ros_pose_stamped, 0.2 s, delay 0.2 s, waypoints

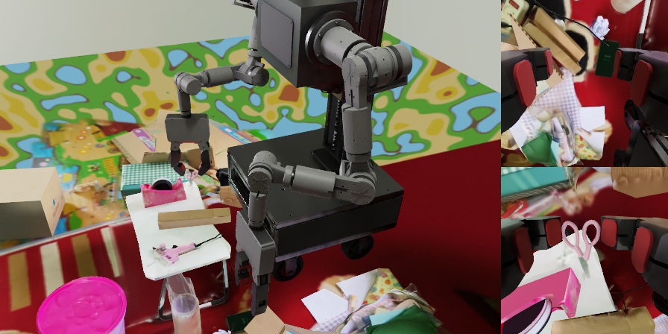R 389 -357 249, -3 1 -100, -91 41 3, 39. L 410 396 270, 6 0 -100, -1 -100 0, 106. Base. Camera 766 1311 1435, -30 -77 -56, -93 36 0
right_pose: {position: {x: 0.3886, y: -0.3571, z: 0.2486}, orientation: {x: 0.542, y: -0.840, z: -0.013, w: 0.012}}
right_gripper: {position: 0.0393}
left_pose: {position: {x: 0.4099, y: 0.3957, z: 0.2702}, orientation: {x: 0.999, y: -0.006, z: 0.032, w: 0.002}}
left_gripper: {position: 0.1060}
base: {forward: 0.0000, left: 0.0000, turn_left: 0.000}

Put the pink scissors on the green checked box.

right_pose: {position: {x: 0.3937, y: -0.3590, z: 0.2471}, orientation: {x: 0.551, y: -0.834, z: -0.019, w: 0.008}}
right_gripper: {position: 0.0291}
left_pose: {position: {x: 0.4095, y: 0.3956, z: 0.2699}, orientation: {x: 0.999, y: -0.007, z: 0.031, w: 0.002}}
base: {forward: -0.0004, left: 0.0000, turn_left: 0.000}
